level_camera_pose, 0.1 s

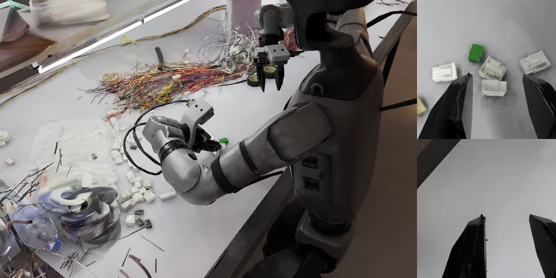R 164 547 895, 9 91 -40, -98 1 -20, 36. L 11 615 752, 67 57 48, 59 -1 -81, 41. Camera 656, 0 63 78, 100 0 0
R541637474509591460402501480036 L503654438567557548559499419041

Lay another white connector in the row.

L502655438567557548559499419040
